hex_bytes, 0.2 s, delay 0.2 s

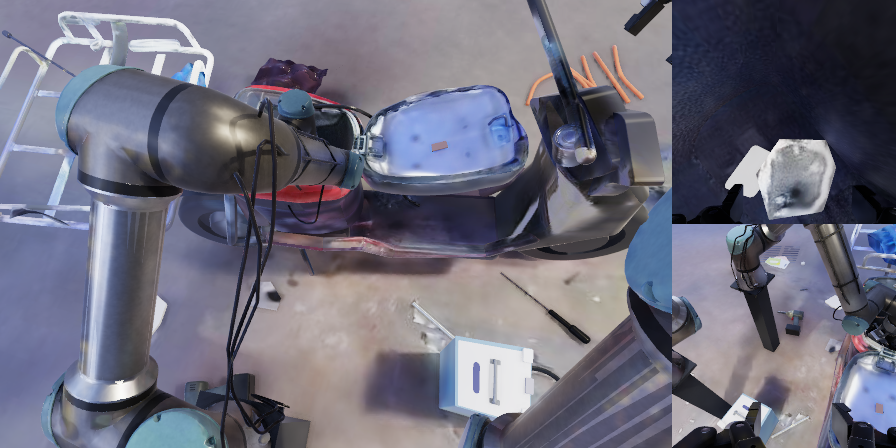R 339 361 392, -52 81 -27, -34 10 94, 62. L -158 957 578, -4 100 -8, -71 -8 -70, 87. Camera 1397, -8 90 43, 100 9 0

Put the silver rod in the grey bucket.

8008008008008008004B18567C86168187DF869000
